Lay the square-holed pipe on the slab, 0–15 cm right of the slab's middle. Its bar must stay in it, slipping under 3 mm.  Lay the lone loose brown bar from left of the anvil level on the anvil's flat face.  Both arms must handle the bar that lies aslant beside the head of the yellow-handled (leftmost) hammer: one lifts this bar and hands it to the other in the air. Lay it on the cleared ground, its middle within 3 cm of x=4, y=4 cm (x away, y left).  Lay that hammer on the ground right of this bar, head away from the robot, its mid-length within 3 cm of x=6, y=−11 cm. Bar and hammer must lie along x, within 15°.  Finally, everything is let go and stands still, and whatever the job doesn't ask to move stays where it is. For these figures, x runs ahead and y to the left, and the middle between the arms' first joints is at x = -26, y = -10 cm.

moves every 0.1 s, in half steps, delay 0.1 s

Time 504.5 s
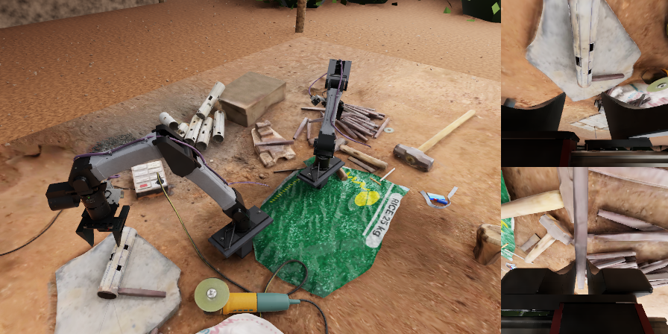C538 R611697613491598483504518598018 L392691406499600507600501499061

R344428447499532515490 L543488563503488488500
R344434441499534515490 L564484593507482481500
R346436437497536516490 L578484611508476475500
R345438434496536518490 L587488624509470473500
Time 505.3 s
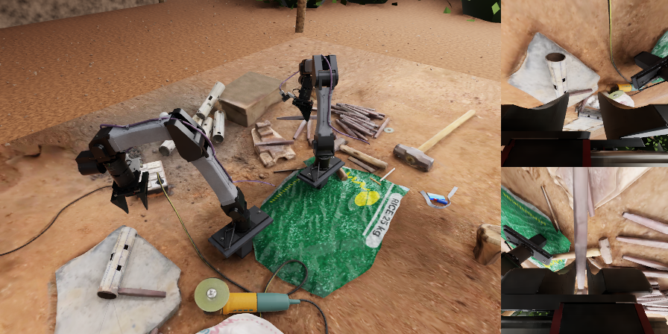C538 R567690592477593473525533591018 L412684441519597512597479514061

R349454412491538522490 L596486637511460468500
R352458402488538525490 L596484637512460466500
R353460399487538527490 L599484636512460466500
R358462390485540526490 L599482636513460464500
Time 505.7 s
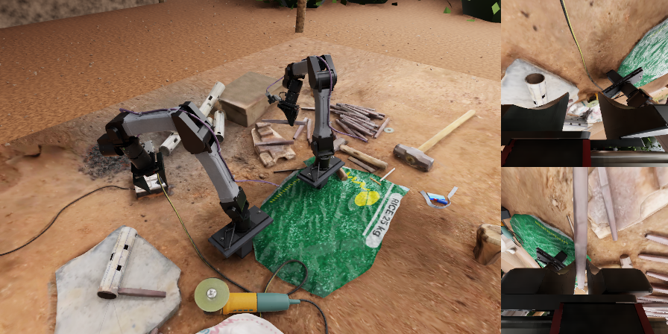C538 R546690578469591472535539585018 L425681463530593519590466526061

R360462384483540527490 L600480639511460463500
R363462379478538527490 L601478640512460461500
R367462376475538528490 L602478638510460460500
R367462374474538527490 L601476637510460460500
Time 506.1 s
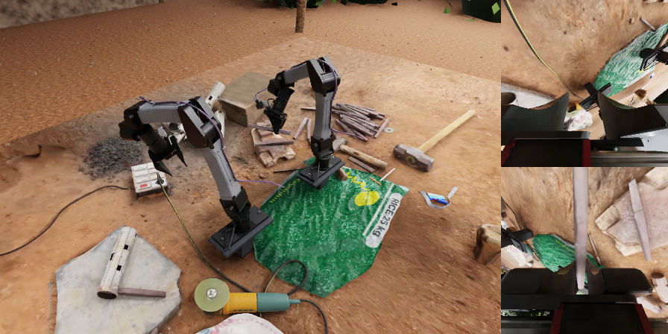C538 R527692561458587474543544579018 L439677486540587528580452536061

R371458371472538526490 L599474636511460459500
R374456370467536526490 L600474634510460456500
R378456370466536524490 L599474632508460455500
R384458373465534523490 L597488617505464458500
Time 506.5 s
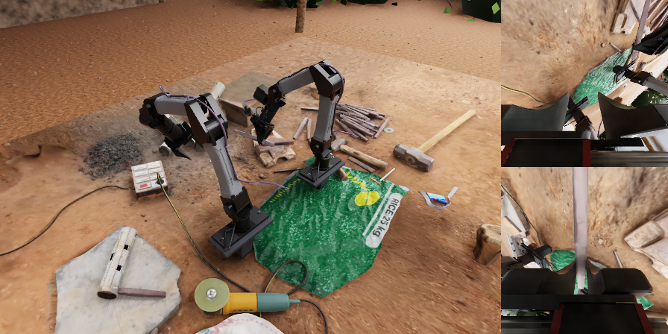C538 R507694544446581476548553570018 L451675509545580540568440542061

R389458376464534520490 L594502601502468459500
R405458397468532516490 L584522574497476465500
R419458415473528514490 L575534556493482472500
R439462442480524510490 L555532533493488479500
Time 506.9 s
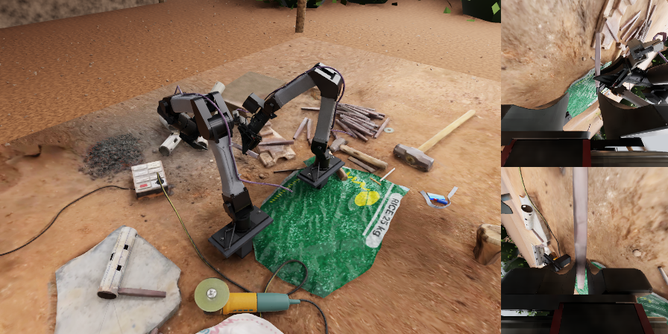C538 R492693527437573475551564557018 L463678525549573548557432546061

R455468460485518508490 L541526515493492483500
R471474477488512506490 L525518503494494486500
R480474486492506507490 L517516497494496488500
R483470490496502509490 L513514495497498492500
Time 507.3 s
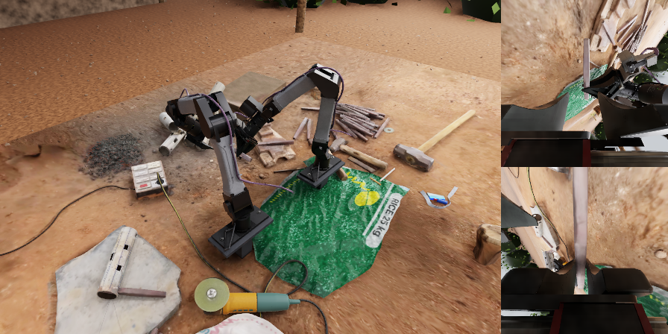C538 R489693523436573477557566549018 L467680528550572548552431550061

R481468489497498512490 L512514494497498492500
R481466489498498513490 L512512494497500492500
R481466489498496513490 L512512494499500493500
R481466489498496513490 L512510494499500493500
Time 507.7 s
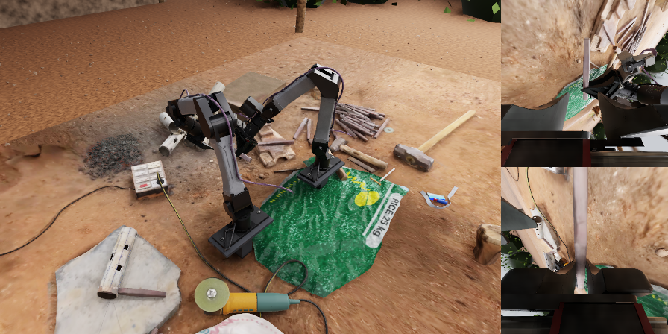C538 R489694523436573477558566548018 L467680528550572548552431550061

R481466489498496513490 L512510494499500493500
R482466487498496513490 L512510494499500493500
R482466487498496513490 L512510494499502493500
R482466487498496513490 L510510494499502493500
R482466487498496513490 L510510494499502493500
R481466489498496513490 L510510494499500493500
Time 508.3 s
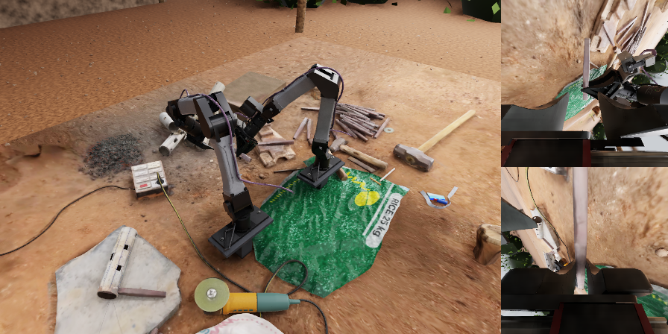C538 R488693523435573477557566548018 L467680528550572548551431551061

R485468490499496511490 L512510494499502493500
R487470494497496510490 L512510494499502493500
R487470494499496511490 L512510494499502493500
R487470494499496511490 L510510494499500493500
R487470494499496511490 L510510494499500493500
R487470494498496508490 L512510494499502493500
R487470494498496508490 L512510494499502493500
R487470496500496509490 L510510494499502493500
R488470497500496509490 L512510494499502493500
R488470497500496509490 L512510494499502493500
R488472497498498508490 L510510494499502493500
R488472497498498508490 L512510494499502493500
R490478497499498506490 L517516497499502493500
R495486497498498504490 L521522501499504493500
R495486497 L537538511499506493500
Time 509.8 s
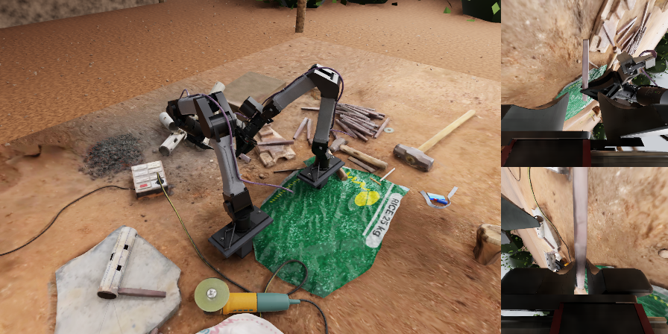C538 R488693522435572477557567548018 L467680529550572548552431550061

R494486499 L549552519499508493500
R495486497 L557564521495508491500
R495486497 L557570521492506489500
R495486497 L551578518489502490500
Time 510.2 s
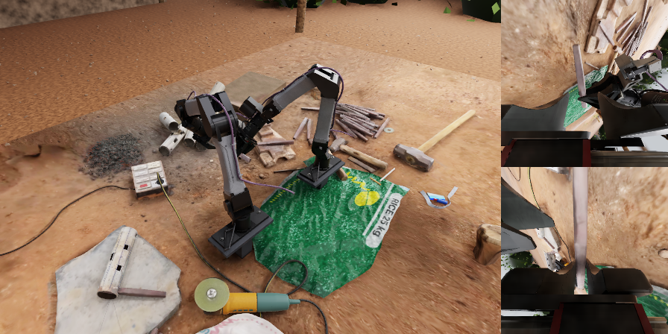C538 R488693522435572477557567548018 L474684535551571549557430543061

R495486497 L549582514486500489500
R494486499 L538574505486498489500
R494486499 L527564500485496490500
R494486499 L512548488486496493500
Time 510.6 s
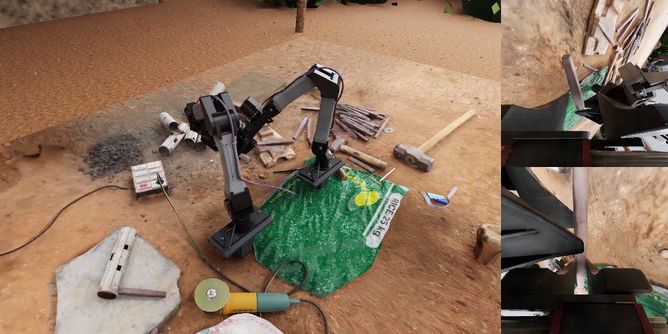C538 R488693522435572476556567548018 L480691539553570548556429543061

R494486499 L504536482487498494500
R493486501 L502534481489498495500
R493488501 L502532481489500495500
R493486501 L504532482489500495500
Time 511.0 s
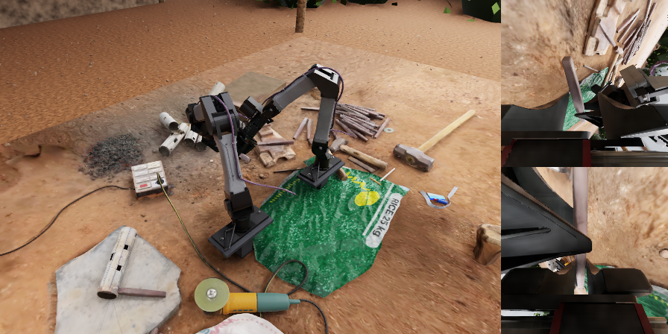C538 R488693522435572476556567548018 L480691539553570548555429544061

R493488501 L502532483489498495500
R493486501 L501532485491498496500
R493488501 L502532486492500494500
R493488501 L502532486492500494500
R493488501 L502532486492500494500
R493486501 L502532486492500494500
R493488501 L502532486492500494500
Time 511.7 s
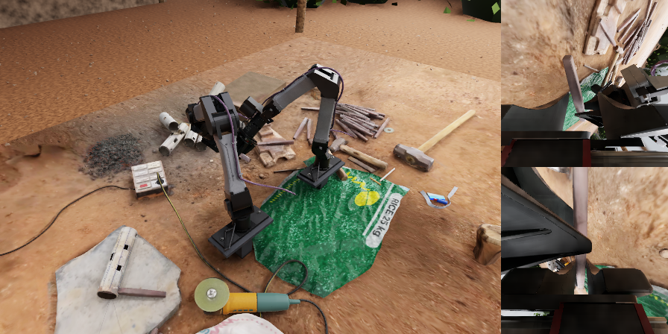C538 R488693522435572476556567548018 L480692539553571547555429544061

R493488501 L504530487492500494500
R495488502 L503520490495500496500
R495488502 L500508496
R495488502
